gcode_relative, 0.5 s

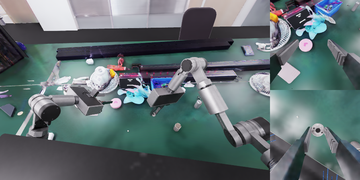R 478 -48 134, -17 29 -94, 48 -81 -34, 26. L 506 209 180, 57 -46 -68, -60 -80 4, 59. Base. Head 8 52. Camera 144 8 740, 61 8 -78, 13 -99 0

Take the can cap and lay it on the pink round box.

T1 G91 G1 X0.0 Y0.0 Z0.0 A0.0 B0.0 C0.0 S14.7
T2 G91 G1 X-40.7 Y-211.1 Z-29.8 A1.0 B-1.4 C-21.1 S58.5
